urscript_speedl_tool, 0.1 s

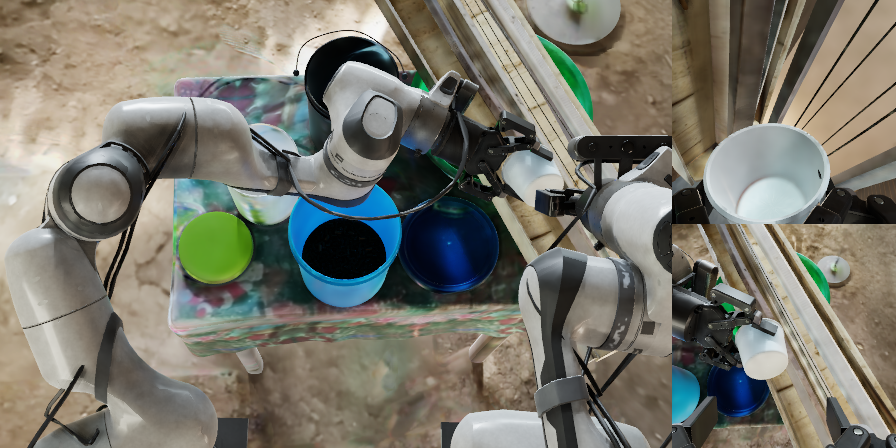R 338 1079 416, -1 88 48, 100 1 0, 88. L 314 1213 500, 91 25 -34, 40 -76 52, 77. Camera 1471, 0 94 33, 100 0 0

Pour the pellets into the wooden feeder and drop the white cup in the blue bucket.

speedl(in_tool([0.000, 0.000, 0.000, 0.00, 0.00, 0.00]), a=5) # right
rq_move(0) # right
speedl(in_tool([0.000, 0.000, 0.000, 0.00, 0.00, 0.00]), a=5) # left
rq_move(148) # left
